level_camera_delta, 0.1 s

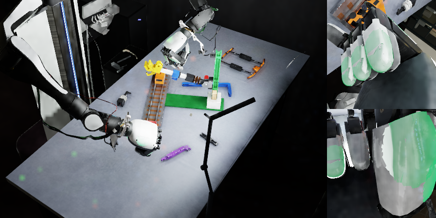R -66 1003 861, 15 71 69, -97 -3 24, 13, tips 34 91 71, 35 53 75, 22 75 8, 38 73 -4, 53 71 -16. L 59 999 1289, -10 97 22, -85 4 -53, 12, tips 28 -92 77, 26 -52 78, 19 -74 16, 36 -73 4, 52 -73 -7. Camera 1044, 0 70 71, 100 0 0

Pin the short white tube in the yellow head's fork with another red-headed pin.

R513465521500509505490t500500500i500500500 L507457494494507488488t500500500
